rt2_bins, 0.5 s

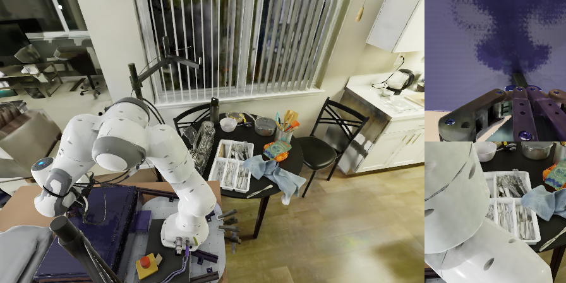R 55 535 332, 2 6 -100, -100 0 -2, 0. Camera -489 -61 1211, 76 -4 -65, -5 -100 0

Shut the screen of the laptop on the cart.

0 128 128 120 128 128 128 255
